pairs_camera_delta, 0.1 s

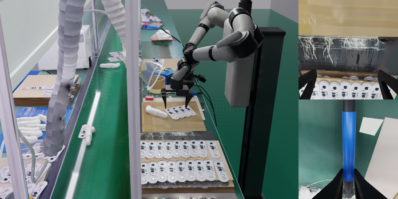R 206 -44 2161, -11 86 50, 15 51 -85, 14. L 121 30 1689, -2 93 37, 100 0 5, 89. Camera 823, 0 -92 -39

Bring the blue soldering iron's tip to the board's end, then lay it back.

R: position x=+5 y=+0 z=+7 rotation rx=+1.0 ry=+0.4 rz=-0.5 grip=-14
